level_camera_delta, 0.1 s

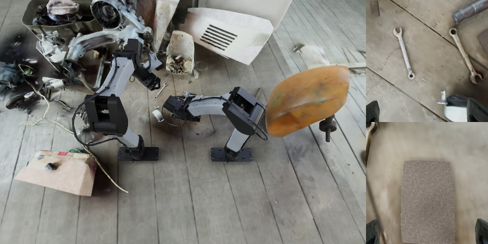R 26 836 442, 10 87 48, 98 -2 -17, 85. L -151 698 543, 30 91 28, 70 -2 -71, 80. Camera 879, 0 91 42, 100 0 0

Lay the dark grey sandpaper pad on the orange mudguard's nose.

R502517508500499500499 L500500500500500500501
